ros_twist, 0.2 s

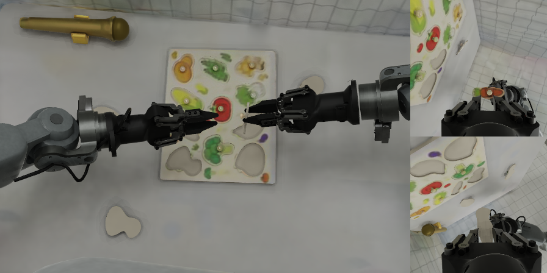R 450 -78 166, -10 95 -31, -88 6 47, 27. L 435 -11 161, 28 -95 -14, 34 -4 94, 23. Camera 105 -37 1086, 31 4 -95, 12 -99 0

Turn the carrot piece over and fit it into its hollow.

right_twist: {linear: {x: -0.001, y: 0.016, z: 0.005}, angular: {x: 0.17, y: -0.15, z: 0.20}}
right_gripper: {position: 0.016}
left_twist: {linear: {x: 0.004, y: -0.020, z: -0.001}, angular: {x: -0.11, y: 0.01, z: 0.02}}
left_gripper: {position: 0.024}
